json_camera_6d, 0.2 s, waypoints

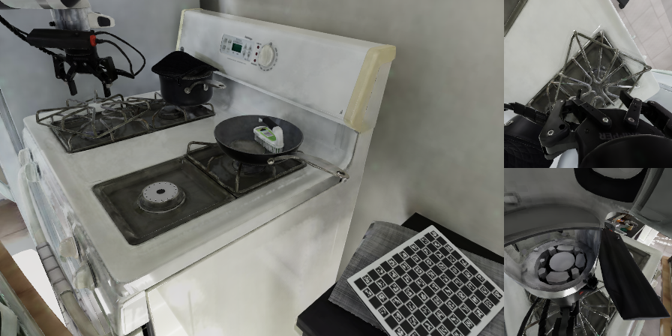R -434 -195 867, -4 85 52, -100 -6 3, 88. Camera 403, 4 -85 -53
{"arm": {"position": [-0.434, -0.195, 0.867], "rotation": [-0.054, 0.523, -0.851, -0.998, -0.060, 0.026], "gripper": 0.088}}

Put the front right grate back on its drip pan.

{"arm": {"position": [-0.435, -0.187, 0.873], "rotation": [-0.058, 0.524, -0.850, -0.997, -0.065, 0.028], "gripper": 0.088}}
